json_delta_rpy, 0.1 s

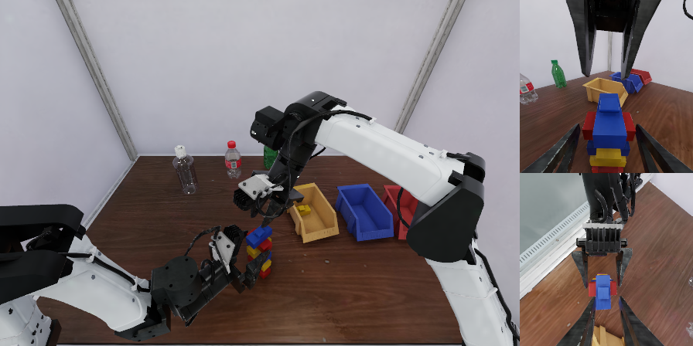R 219 5 205, -31 43 -85, 72 69 8, 31. L 203 18 130, 70 -71 -4, -71 -70 0, 71. Camera -80 6 575, 77 0 -63, 0 -100 0

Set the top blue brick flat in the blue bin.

{"right": {"grip": 0.32}, "left": {"grip": 0.77}}
